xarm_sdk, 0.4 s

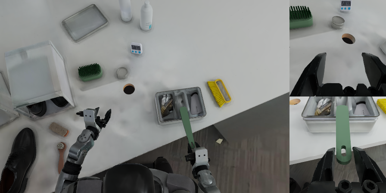R 152 -234 99, 87 11 -49, 12 -99 -1, 26. L 314 141 120, 85 -34 -41, -26 -94 23, 52. Camera 34 -37 1066, 33 0 -94, -4 -100 -1
right.set_servo_cartesian([151.9, -233.8, 99.0, -178.4, -60.8, 5.3])
right.set_gripper_position(269)
left.set_servo_cartesian([314.4, 140.6, 119.6, 151.3, -61.9, 10.2])
left.set_gripper_position(547)

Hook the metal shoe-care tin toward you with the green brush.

right.set_servo_cartesian([134.3, -238.8, 93.7, -178.1, -59.4, 4.9])
right.set_gripper_position(0)
left.set_servo_cartesian([306.0, 157.9, 108.4, 171.6, -61.8, -5.5])
left.set_gripper_position(542)
